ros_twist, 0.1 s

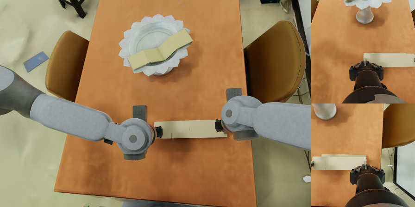R 370 -290 58, 14 1 -99, 6 -100 0, 9. L 354 -20 59, 31 2 -95, 6 -100 0, 9. Camera 159 -186 849, 36 20 -91, 8 -98 -18

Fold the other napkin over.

right_twist: {linear: {x: 0.035, y: 0.000, z: -0.094}, angular: {x: 0.00, y: 0.00, z: 0.00}}
right_gripper: {position: 0.000}
left_twist: {linear: {x: 0.035, y: 0.003, z: -0.095}, angular: {x: 0.00, y: 0.00, z: 0.00}}
left_gripper: {position: 0.000}
